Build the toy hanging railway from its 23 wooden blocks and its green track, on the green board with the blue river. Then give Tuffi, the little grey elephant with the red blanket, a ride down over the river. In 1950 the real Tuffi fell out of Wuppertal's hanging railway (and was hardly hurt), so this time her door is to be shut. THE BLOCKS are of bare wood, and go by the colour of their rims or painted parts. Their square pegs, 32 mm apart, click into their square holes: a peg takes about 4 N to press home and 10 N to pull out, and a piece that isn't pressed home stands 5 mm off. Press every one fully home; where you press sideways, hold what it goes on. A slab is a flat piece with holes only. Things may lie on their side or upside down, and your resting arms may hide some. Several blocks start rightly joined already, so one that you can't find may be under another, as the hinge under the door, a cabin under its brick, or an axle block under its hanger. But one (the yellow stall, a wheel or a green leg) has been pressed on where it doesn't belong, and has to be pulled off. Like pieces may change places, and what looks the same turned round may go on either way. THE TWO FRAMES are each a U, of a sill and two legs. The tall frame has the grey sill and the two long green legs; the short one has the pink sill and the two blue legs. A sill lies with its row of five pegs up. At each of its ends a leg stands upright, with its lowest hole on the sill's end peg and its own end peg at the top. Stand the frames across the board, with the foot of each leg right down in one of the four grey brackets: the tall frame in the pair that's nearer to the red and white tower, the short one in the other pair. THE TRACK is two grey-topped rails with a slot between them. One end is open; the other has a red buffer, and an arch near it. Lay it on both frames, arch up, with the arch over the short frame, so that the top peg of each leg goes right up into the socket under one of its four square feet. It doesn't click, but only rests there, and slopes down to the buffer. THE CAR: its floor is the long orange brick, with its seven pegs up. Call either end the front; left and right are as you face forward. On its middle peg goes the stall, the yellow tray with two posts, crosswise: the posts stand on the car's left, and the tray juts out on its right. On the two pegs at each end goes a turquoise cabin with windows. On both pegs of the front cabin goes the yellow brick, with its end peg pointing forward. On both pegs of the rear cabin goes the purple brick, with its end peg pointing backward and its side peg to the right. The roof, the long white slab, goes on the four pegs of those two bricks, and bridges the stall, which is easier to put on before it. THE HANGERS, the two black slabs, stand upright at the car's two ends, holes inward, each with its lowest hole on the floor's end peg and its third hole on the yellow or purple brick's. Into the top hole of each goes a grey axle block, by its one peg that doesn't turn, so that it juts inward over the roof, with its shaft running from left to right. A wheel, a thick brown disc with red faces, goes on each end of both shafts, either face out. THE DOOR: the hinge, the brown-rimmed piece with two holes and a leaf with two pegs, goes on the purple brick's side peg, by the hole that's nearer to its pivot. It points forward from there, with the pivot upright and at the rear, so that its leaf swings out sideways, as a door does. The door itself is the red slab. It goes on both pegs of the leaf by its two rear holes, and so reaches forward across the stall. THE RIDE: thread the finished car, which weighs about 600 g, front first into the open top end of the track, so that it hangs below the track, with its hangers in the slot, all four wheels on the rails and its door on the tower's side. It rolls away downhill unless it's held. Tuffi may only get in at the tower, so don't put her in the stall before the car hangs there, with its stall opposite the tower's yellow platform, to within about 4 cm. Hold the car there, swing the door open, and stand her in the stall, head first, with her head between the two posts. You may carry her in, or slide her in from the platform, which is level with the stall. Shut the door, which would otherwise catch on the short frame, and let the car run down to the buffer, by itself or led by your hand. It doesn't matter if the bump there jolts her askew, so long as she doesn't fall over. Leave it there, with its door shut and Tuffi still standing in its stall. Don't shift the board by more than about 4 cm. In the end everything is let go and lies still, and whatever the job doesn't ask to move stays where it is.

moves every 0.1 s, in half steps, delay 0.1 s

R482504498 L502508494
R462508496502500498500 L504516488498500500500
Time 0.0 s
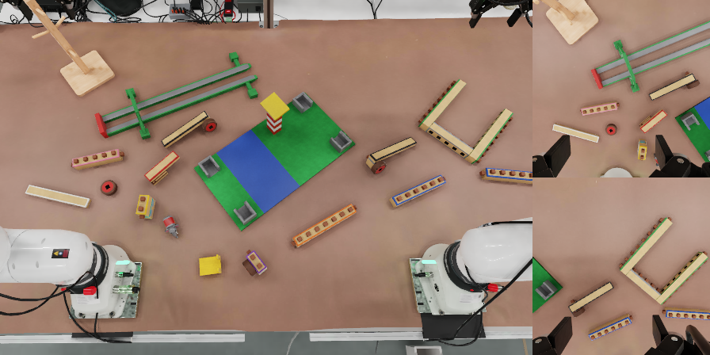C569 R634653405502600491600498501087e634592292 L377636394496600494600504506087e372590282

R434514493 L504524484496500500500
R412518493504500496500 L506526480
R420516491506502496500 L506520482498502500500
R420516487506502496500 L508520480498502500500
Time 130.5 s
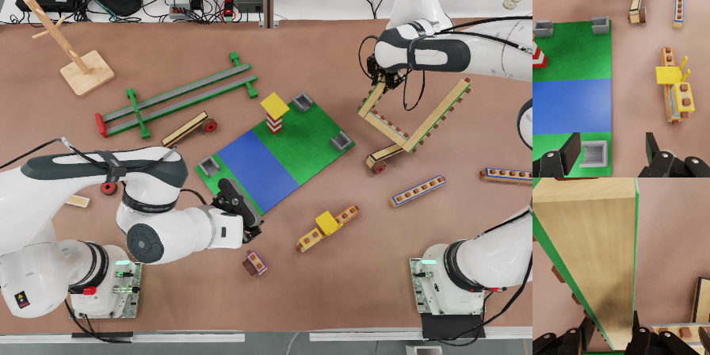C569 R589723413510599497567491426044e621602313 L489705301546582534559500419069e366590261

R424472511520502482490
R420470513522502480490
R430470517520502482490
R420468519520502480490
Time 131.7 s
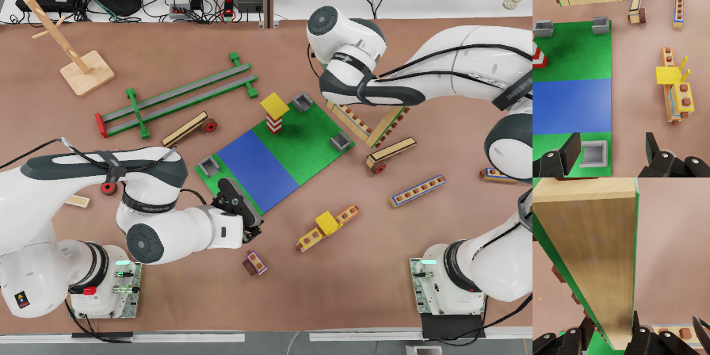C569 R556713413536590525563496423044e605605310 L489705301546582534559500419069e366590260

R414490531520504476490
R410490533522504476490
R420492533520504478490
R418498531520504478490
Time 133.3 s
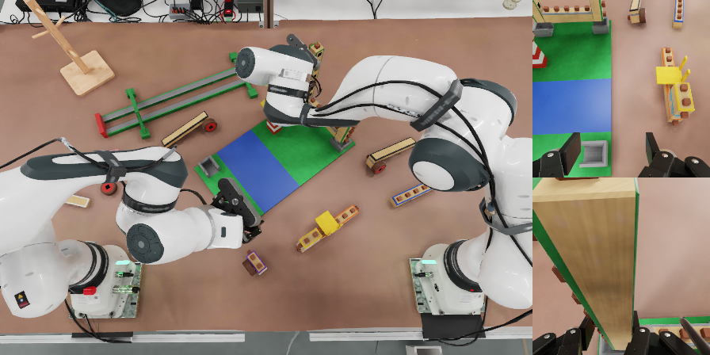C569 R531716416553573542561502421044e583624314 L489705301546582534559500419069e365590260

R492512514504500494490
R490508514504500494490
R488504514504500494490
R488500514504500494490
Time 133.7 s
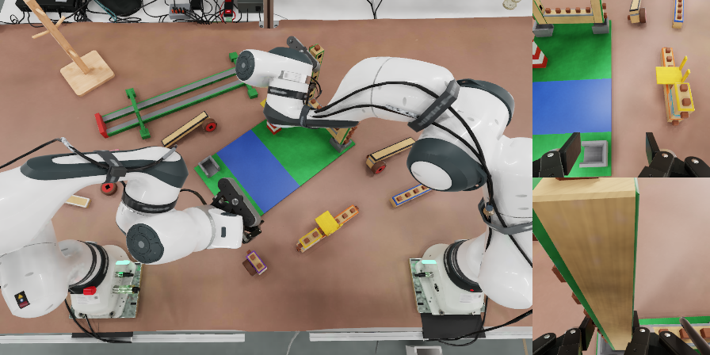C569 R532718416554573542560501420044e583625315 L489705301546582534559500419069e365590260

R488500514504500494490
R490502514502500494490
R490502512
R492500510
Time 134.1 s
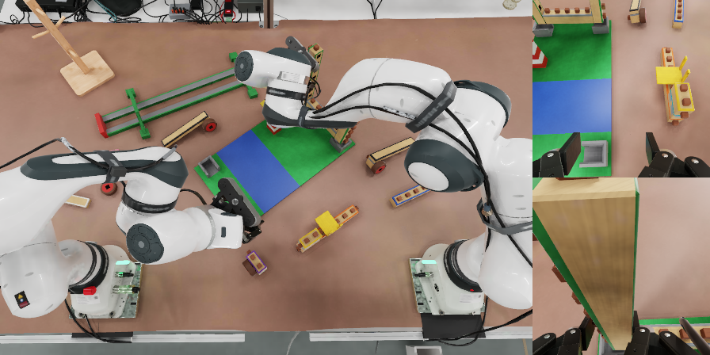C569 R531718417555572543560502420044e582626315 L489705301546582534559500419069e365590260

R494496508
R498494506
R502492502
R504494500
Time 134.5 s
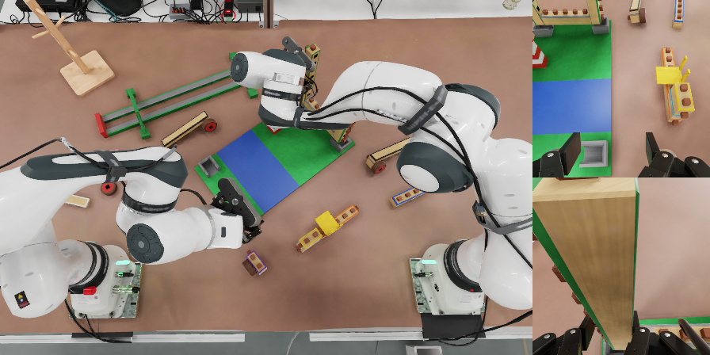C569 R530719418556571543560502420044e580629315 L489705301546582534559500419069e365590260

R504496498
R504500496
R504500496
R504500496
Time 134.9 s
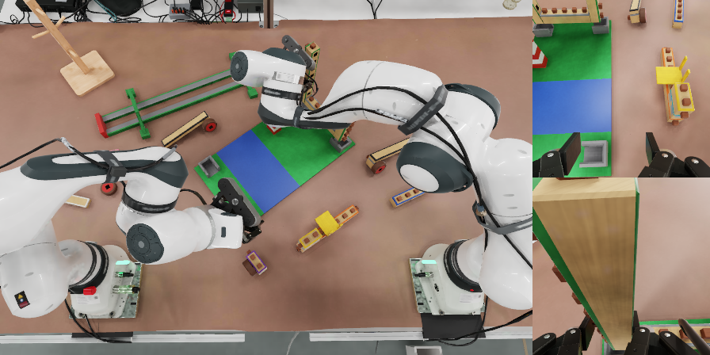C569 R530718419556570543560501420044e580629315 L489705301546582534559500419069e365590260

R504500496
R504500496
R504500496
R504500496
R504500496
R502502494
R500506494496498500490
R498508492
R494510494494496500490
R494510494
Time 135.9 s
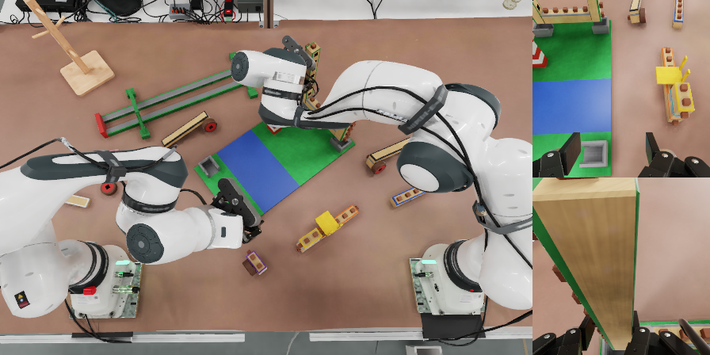C569 R530718419557570543561500421044e580629315 L489705301546582534559500419069e365590260

R494508494
R494508496
R494506496
R494506496
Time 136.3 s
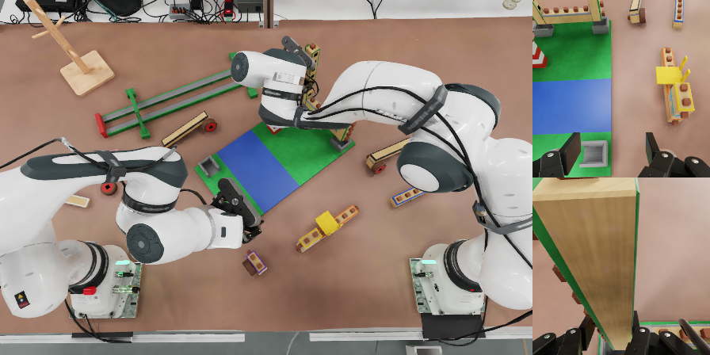C569 R530719418557570543562498421044e580629315 L489705301546582534559500419069e365590260

R494506496
R494506498
R496506498
R496504500
R498504500
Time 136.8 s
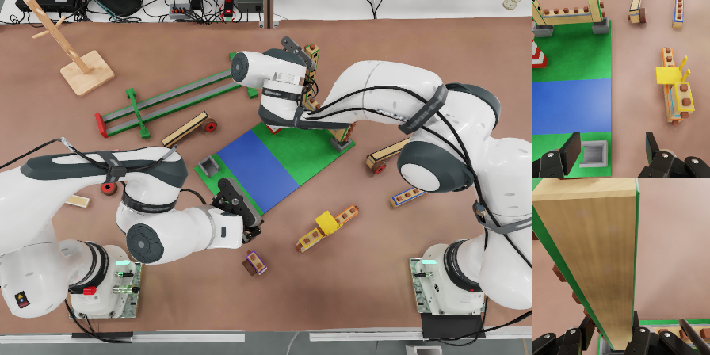C569 R530719418556571542562498421044e580629316 L489705301546582534559500419069e365590260

hold
hold
hold
hold
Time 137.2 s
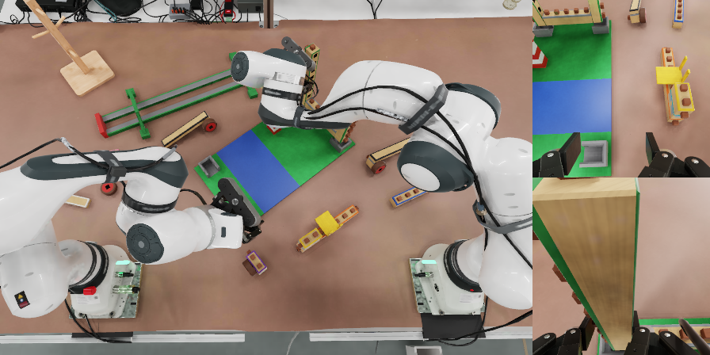C569 R530719418556571542562498421044e580629316 L489705301546582534559500419069e365590260

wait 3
R498500502
R498502504502498500490
R498504504
R498508504
R502508504
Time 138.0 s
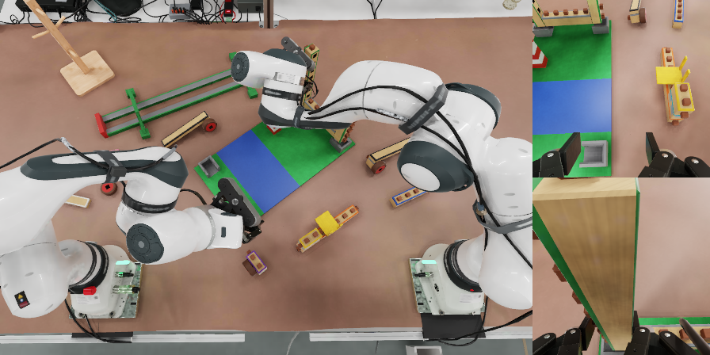C569 R529720418555572542562499422044e580629316 L489705301546582534559500419069e365590260

R502510504
R502510504
R500510506
R500512506
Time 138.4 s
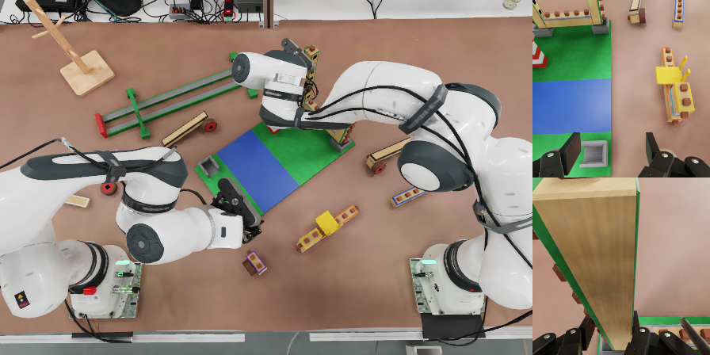C569 R529721418555572542563498422044e580629316 L489705301546582534559500419069e365590260

R500512506
R500514506
R498516506
R498516506
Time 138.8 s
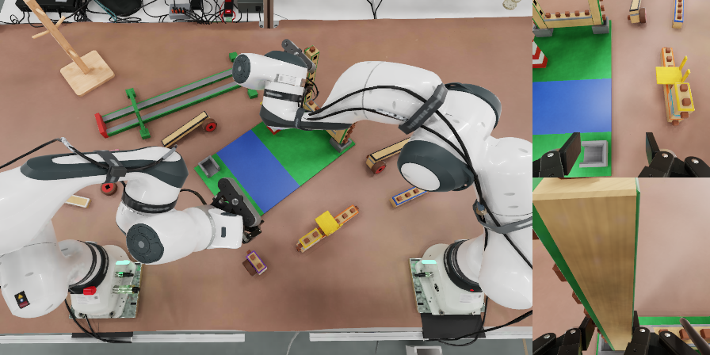C569 R530722418555572542563498422043e580629316 L489705301546582534559500419069e365590260

R498516506
R496514506
R496514506
R496514506
R496514506
R496514506
R494512506
R494508504
R494498506
R494486506
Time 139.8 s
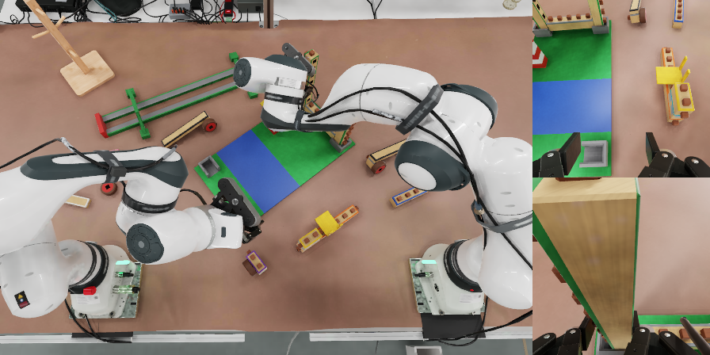C569 R530726418555572542563498422044e580630317 L489705301546582534559500419069e365590260

R496482506
R498484504
R500488502
R500488502
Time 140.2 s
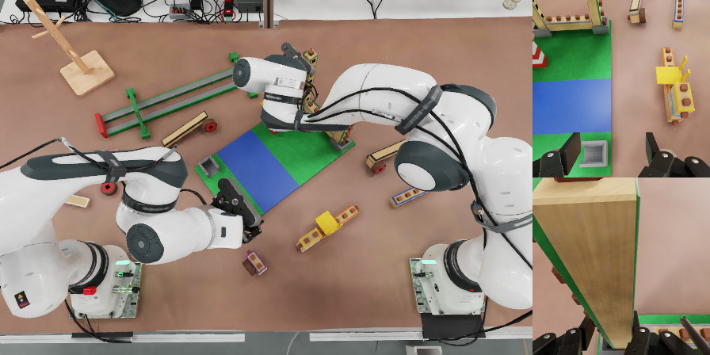C569 R529725418555572543563499422044e580630317 L489705301546582534559500419069e365590260

R500488502
R500490502
R502494500
R506500496
R508506494
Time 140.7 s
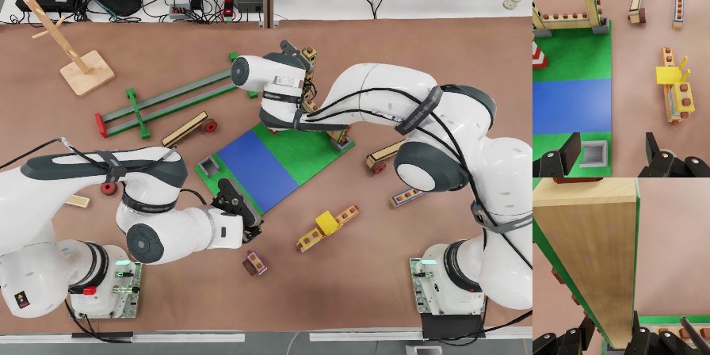C569 R528723419554571544563500422044e579630316 L489705301546582534559500419069e365590260

R508506494
R508506496
R506506496
R506506496
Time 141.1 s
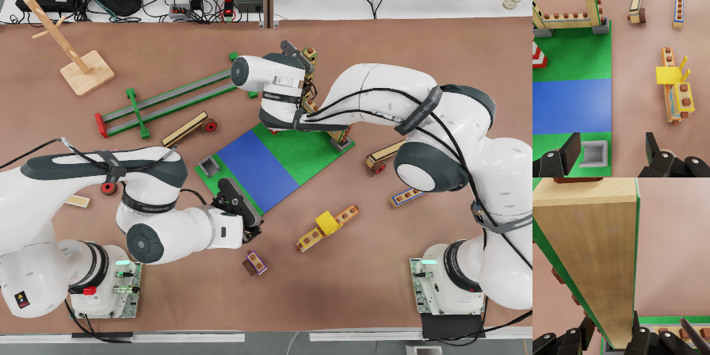C569 R529723419555571544562500422044e579630316 L489705301546582534559500419069e365590260

R506506496
R504504498
R504502498
hold
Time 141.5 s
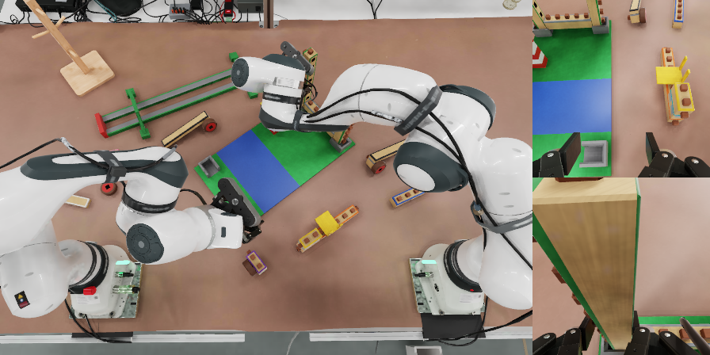C569 R529724418555571544562499422044e579631316 L489705301546582534559500419069e365590260

hold
R500504500
R500508500
R500514500
R500518500
R498520502
R496522502
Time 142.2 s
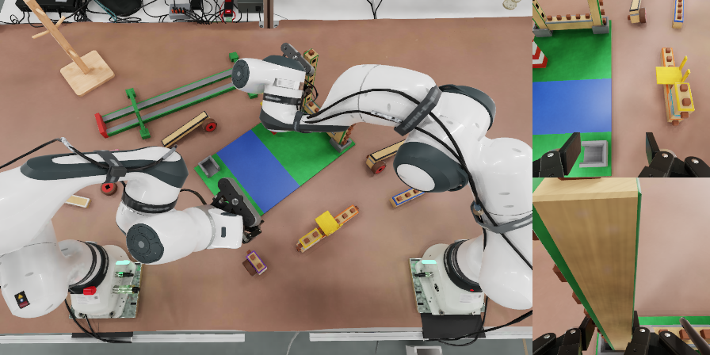C569 R530725418556571543562498422044e579631316 L489705301546582534559500419069e365590260

R496524502
R496524502
R496524504
R496522504
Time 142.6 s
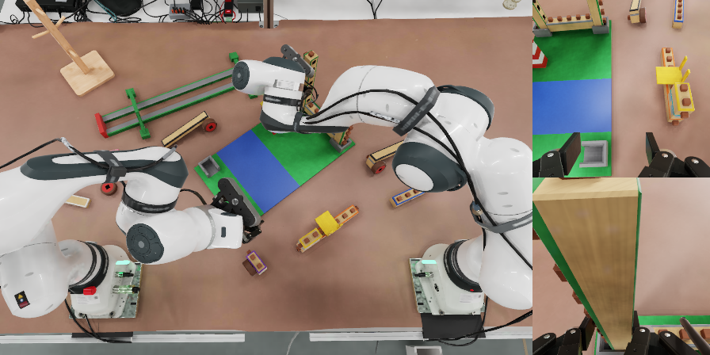C569 R530726418556571543563498422044e579631317 L489705301546582534559500419069e365590260

R496522504
R496522504
R496522504
R496520504
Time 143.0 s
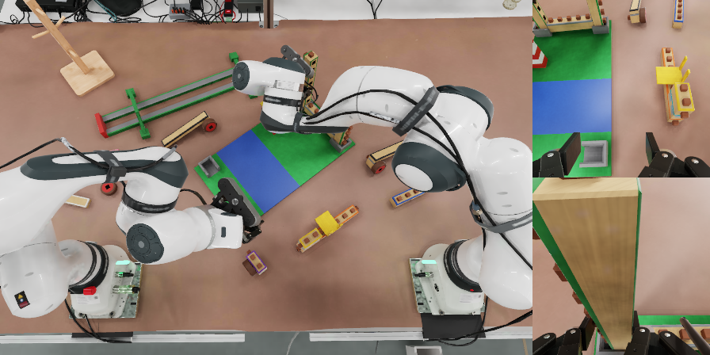C569 R530727418556571543563498422044e579631317 L489705301546582534559500419069e365590260

R496518502
R496516502
R496516502
R496514502
R496514502
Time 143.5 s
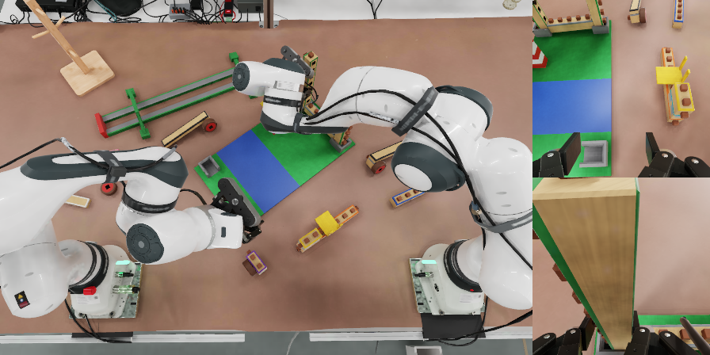C569 R530728418556571543563498422044e579632317 L489705301546582534559500419069e365590260

R496512502
R498508500
R500504498
R500504498
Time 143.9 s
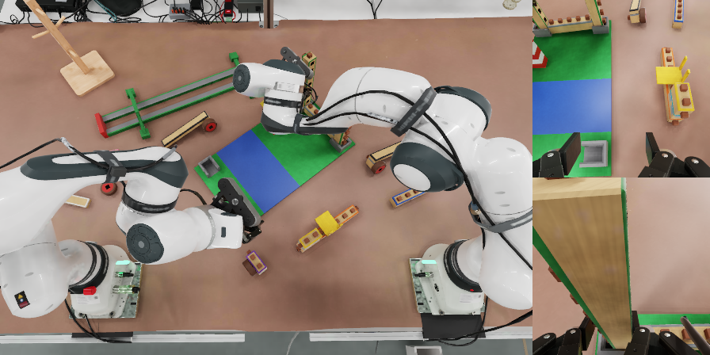C569 R529729418555571544563499422043e579632317 L489705301546582534559500419069e365590260

R500504498
R500504498
hold
hold
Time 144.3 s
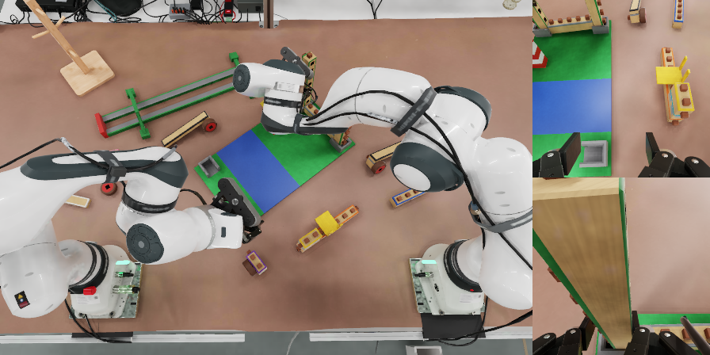C569 R529729418555571544563499422043e579632317 L489705301546582534559500419069e365590260

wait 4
R500496498
R500488498
R500480498
R500472498
R500464498
R500456500
R500448500
R500440500
R500432500
R500428498
R500430498
R500430498
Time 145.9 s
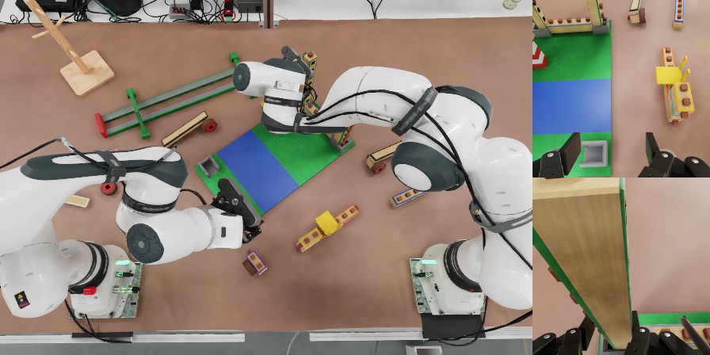C569 R529728419555571544562501421043e579632317 L489705301546582534559500419069e365590260

R500430498
R500430498
R500430498
R500436498
R498456498496496496490
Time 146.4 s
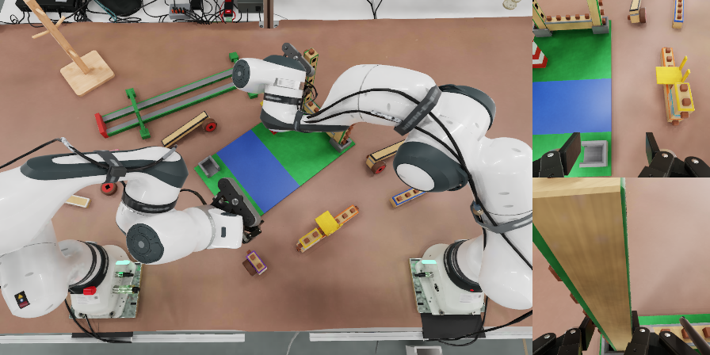C569 R529723419555571544561502421043e580630316 L489705301546582534559500419069e365590260

R500482494494496496490
R502512494494498496490
R502526496
R502528500
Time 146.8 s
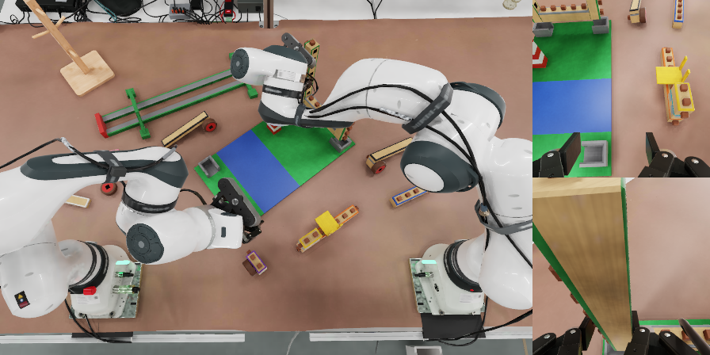C569 R529716418555571544562500421043e581627315 L489705301546582534559500419069e365590260

R502522502
R500514504
R498504506
R496496508
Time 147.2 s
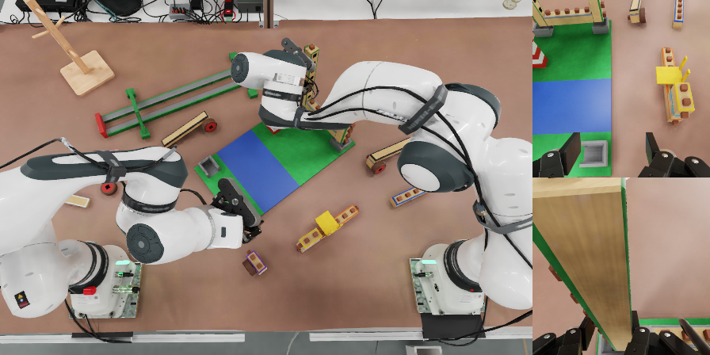C569 R530720417556571542562498422043e580629316 L489705301546582534559500419069e365590260

R494492508
R494492506
R496496504
hold
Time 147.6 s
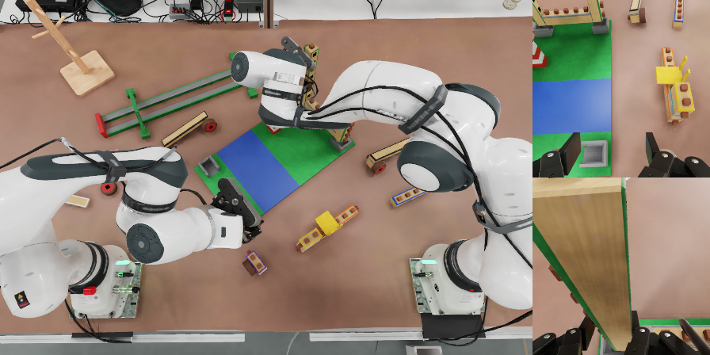C569 R529719418556571543562499421043e580629316 L489705301546582534559500419069e365590260

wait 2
R500502502502498500490
hold
R500504502504496502490
R502504502506496502490
R504504502506496500490
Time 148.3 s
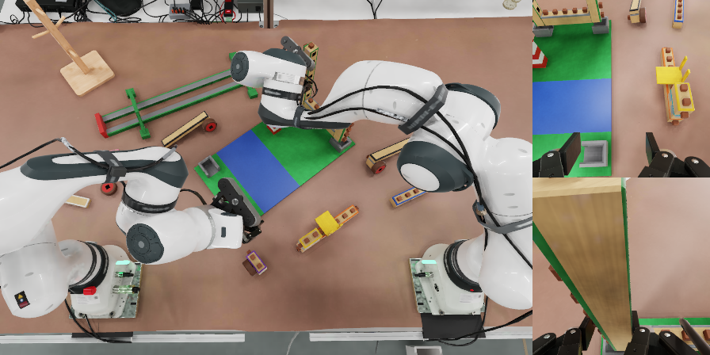C569 R528720418555572543563500422043e580629316 L489705301546582534559500419069e365590260

R508500500
R508494498
R504490498
R504488498
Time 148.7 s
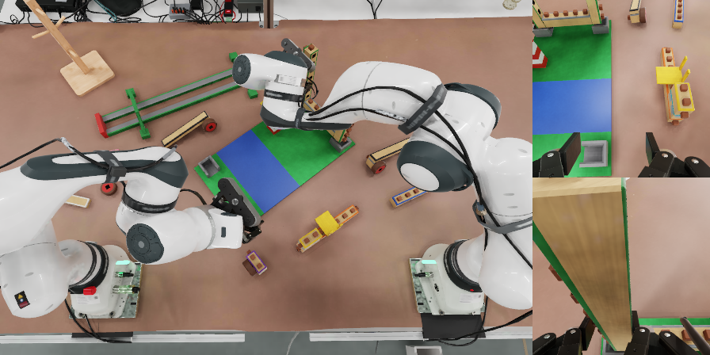C569 R529721419554571545563500423043e580629316 L489705301546582534559500419069e365590260

R504488496
R504490494
R502492494
R502494496
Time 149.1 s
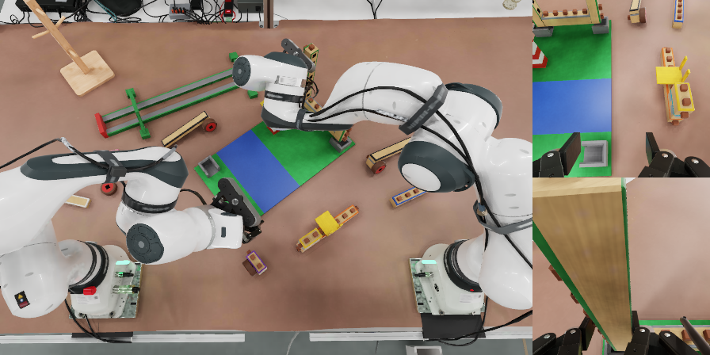C569 R529720419554571546564501423043e580628315 L489705301546582534559500419069e365590260

R502496498
hold
hold
hold
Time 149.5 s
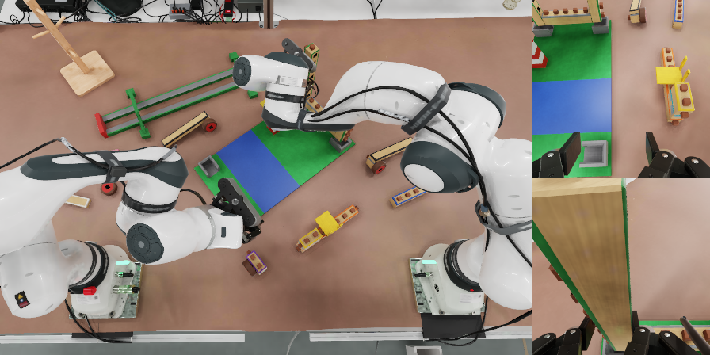C569 R529719418554570546564501423043e581627315 L489705301546582534559500419069e365590260

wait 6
R498502502498502500490
R496502502
R496504502
R496508502
R496512502
R496514502
R496518502
R496520502
R496520502
R496520502
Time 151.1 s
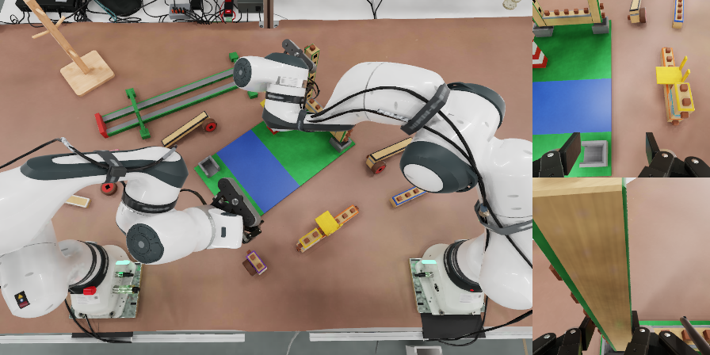C569 R530720418554570546564501423043e581627315 L489705301546582534559500419069e365590260

R494522504
R494522504
R494520504
R494516504
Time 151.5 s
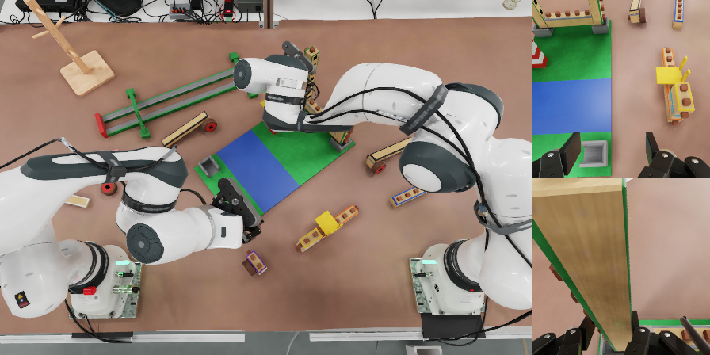C569 R530722418555570545563501423043e580628315 L489705301546582534559500419069e365590260

R494512504
R494510506
R494510506
R494510506
R494510506
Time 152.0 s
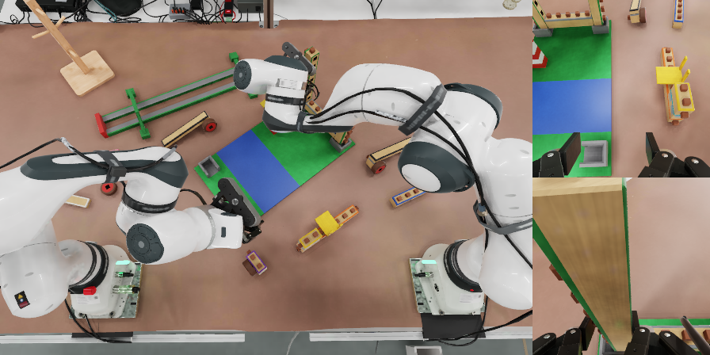C569 R530723418555570545563501423043e580628315 L489705301546582534559500419069e365590260

R494508504
R496504502
hold
hold
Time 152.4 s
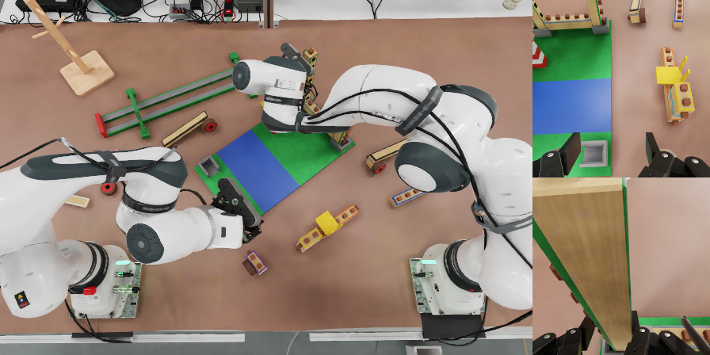C569 R529724419555570545563501423043e580630316 L489705301546582534559500419069e365590260

R502496498
R502496498
R502496498
R502496498
R502496498
R502498496
R502500494
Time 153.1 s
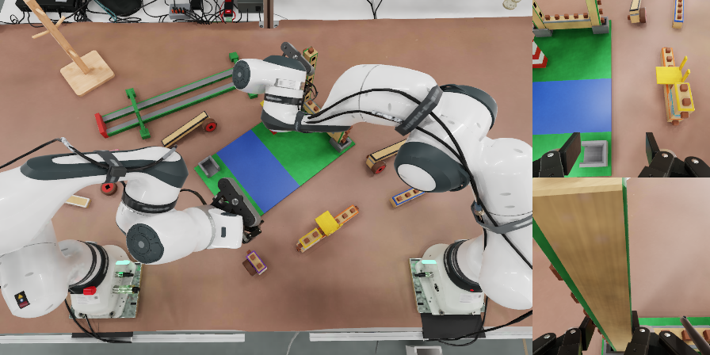C569 R529724419554571545563502422043e580630316 L489705301546582534559500419069e365590260

R502500494
R502500494
R502506494
R502510494
R502514492
R502520492
R502524492
R504530492
R504532492
R504536492
R504538492
R504540492
R502542492
R502542492
R500538496
R498534496
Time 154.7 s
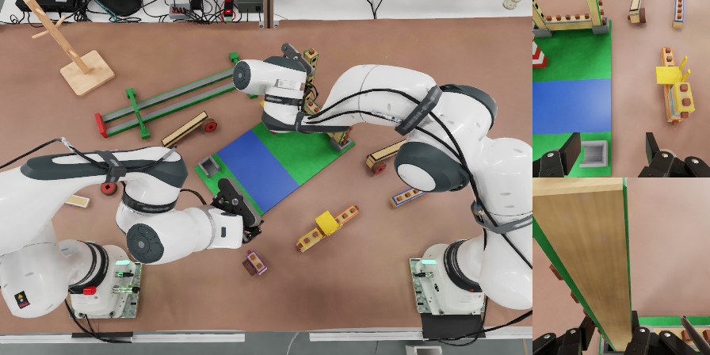C569 R529726419555571545563500422043e579630316 L489705301546582534559500419069e365590260

R498526498
R500518498
R500516498
R500516498
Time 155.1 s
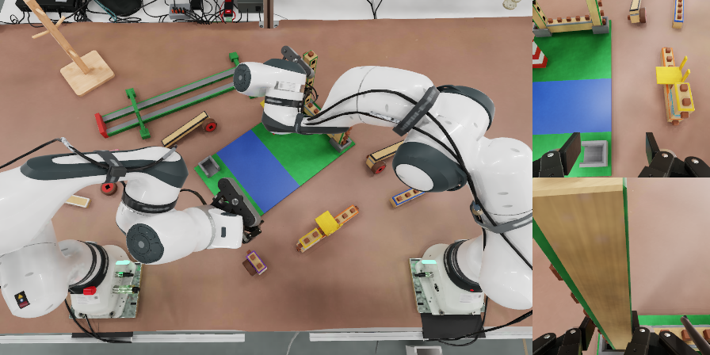C569 R529727418555571545563500422043e579631317 L489705301546582534559500419069e365590260

R500514498
R500508500
hold
hold
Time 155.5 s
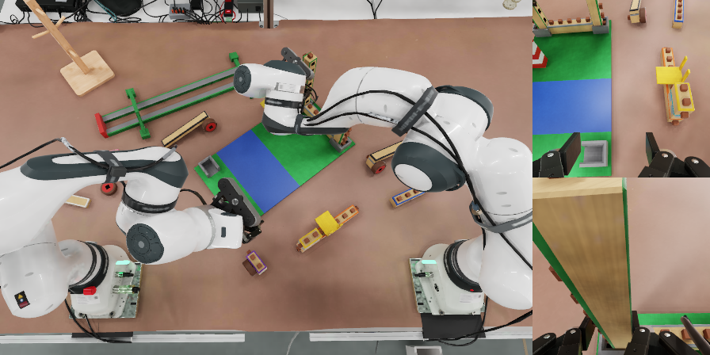C569 R529729418555571545563500422043e579632317 L489705301546582534559500419069e365590260

hold
hold
hold
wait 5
R500504500502498500519
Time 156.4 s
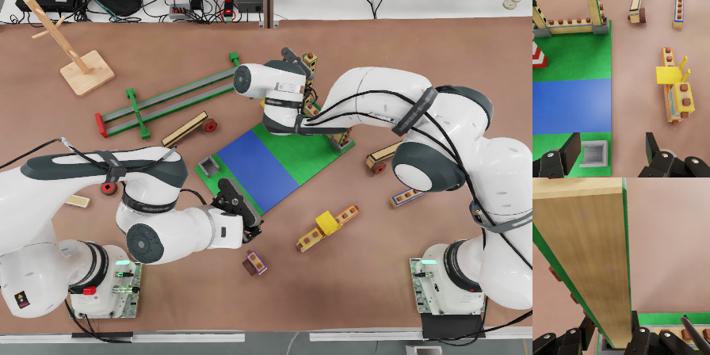C569 R529729418555571544563501422043e579632317 L489705301546582534559500419069e365590260

R500504500502498500519
R500504500502498500519
R500500500500498500513
R500492504
